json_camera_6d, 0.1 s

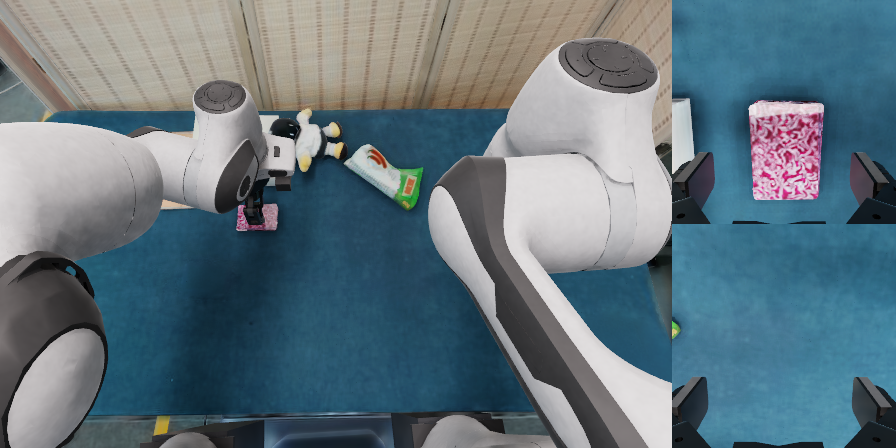R 203 10 612, 0 40 92, 8 91 -40, 85. L -157 -48 869, 0 38 92, 2 92 -38, 78. Camera 875, 0 -38 -92
{"right": {"position": [0.203, 0.010, 0.612], "rotation": [0.997, -0.077, 0.028, 0.082, 0.915, -0.395], "gripper": 0.085}, "left": {"position": [-0.157, -0.048, 0.869], "rotation": [1.000, -0.018, 0.009, 0.020, 0.924, -0.383], "gripper": 0.078}}

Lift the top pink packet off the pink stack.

{"right": {"position": [0.203, 0.010, 0.612], "rotation": [0.997, -0.077, 0.028, 0.082, 0.915, -0.396], "gripper": 0.085}, "left": {"position": [-0.158, -0.045, 0.868], "rotation": [1.000, -0.017, 0.011, 0.020, 0.922, -0.387], "gripper": 0.078}}
